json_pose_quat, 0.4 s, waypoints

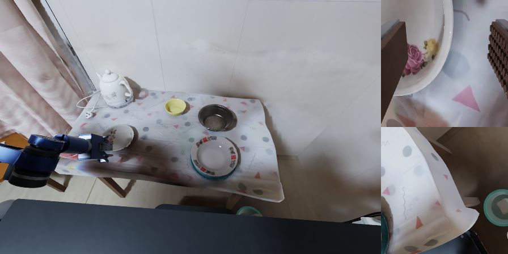R 251 -501 395, 56 6 -83, -49 -78 -39, 75. L 357 373 70, 46 8 -88, -87 -15 -47, 41. Base. Head 4 51. Camera 21 6 671, 62 4 -78, 7 -100 0
{"right": {"position": [0.251, -0.501, 0.395], "rotation": [0.125, -0.904, 0.309, -0.267], "gripper": 0.075}, "left": {"position": [0.357, 0.373, 0.070], "rotation": [0.187, -0.742, 0.625, -0.155], "gripper": 0.041}, "base": [0.000, 0.000, 0.000], "head": [0.070, 0.889]}

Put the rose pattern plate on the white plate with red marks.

{"left": {"position": [0.380, 0.376, 0.030], "gripper": 0.024}, "head": [0.068, 0.887]}
